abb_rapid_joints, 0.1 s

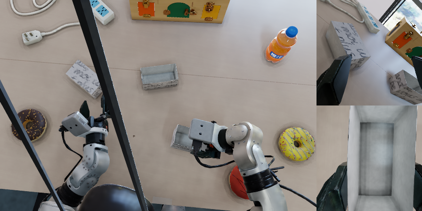R joints -52 -60 36 -2 22 30 78, 264 -105 86, -9 60 -80, 100 4 -8, 54. L joints -1 20 -19 -35 -44 -4 55, 302 184 115, 93 35 -15, 37 -72 59, 73. Camera 94 -48 917, 28 7 -96, 25 -97 0
T_ROB_R: MoveAbsJ [-52.4,-59.8,36.3,-2.0,22.0,29.8,77.9], vmax, fine, tool0;
T_ROB_R: g_MoveTo 53.8;
T_ROB_L: MoveAbsJ [-1.3,20.1,-18.7,-34.8,-44.4,-4.4,54.5], vmax, fine, tool0;
T_ROB_L: g_MoveTo 72.7;

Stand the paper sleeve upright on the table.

T_ROB_R: MoveAbsJ [-54.2,-60.4,40.4,-2.6,15.6,29.5,76.5], vmax, fine, tool0;
T_ROB_R: g_MoveTo 49.9;
T_ROB_L: MoveAbsJ [-11.5,17.8,-16.8,-28.6,-42.6,4.5,67.5], vmax, fine, tool0;
T_ROB_L: g_MoveTo 74.1;
